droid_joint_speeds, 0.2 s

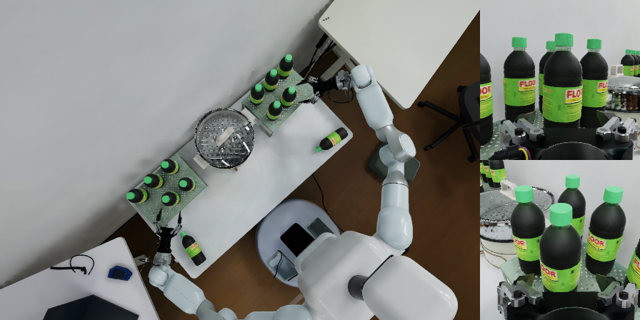R joints -8 36 -7 36 29 -1 -77, 638 -450 257, 51 68 -53, 80 -61 -1, 89. L joints 26 -41 8 -39 -60 -19 69, 631 370 225, 65 -76 -7, -76 -65 4, 90. Camera 461 86 1594, 9 -8 -99, -67 -74 0

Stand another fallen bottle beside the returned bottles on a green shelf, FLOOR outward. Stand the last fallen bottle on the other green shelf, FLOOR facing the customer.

[-0.99, -0.44, 0.24, 0.85, 0.87, -0.35, 0.85, 0.00, 0.24, 0.55, 0.10, -0.75, 0.09, 0.67, -0.46, 0.00]
